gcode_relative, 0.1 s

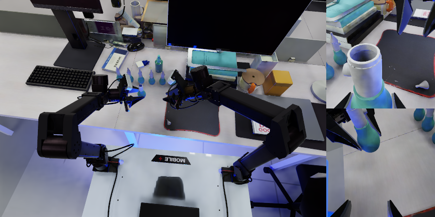R 274 37 171, 11 84 -53, 93 -27 -25, 37. L 292 156 150, 32 -91 -27, -94 -34 0, 38. Camera -156 32 819, 49 2 -87, 7 -100 1

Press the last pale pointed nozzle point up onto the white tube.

T1 G91 G1 X-2.0 Y-0.8 Z-4.4 A-3.1 B1.7 C-1.6 S37.4
T2 G91 G1 X0.6 Y2.1 Z-0.3 A0.0 B0.0 C0.0 S0.0
